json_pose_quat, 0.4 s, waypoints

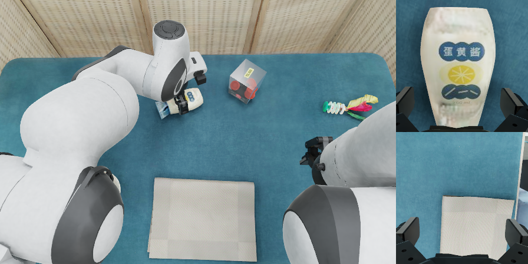R 342 -239 331, 4 -1 -100, -100 -2 -4, 85. L 677 40 44, -1 1 -100, -92 -38 0, 85. Camera 236 -24 863, 38 0 -93, 1 -100 1
{"right": {"position": [0.342, -0.239, 0.331], "rotation": [0.012, -0.714, 0.700, -0.016], "gripper": 0.085}, "left": {"position": [0.677, 0.040, 0.044], "rotation": [0.001, -0.831, 0.556, 0.004], "gripper": 0.085}}

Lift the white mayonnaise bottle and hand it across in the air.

{"left": {"position": [0.678, 0.040, 0.028], "rotation": [0.000, -0.826, 0.563, 0.002]}}
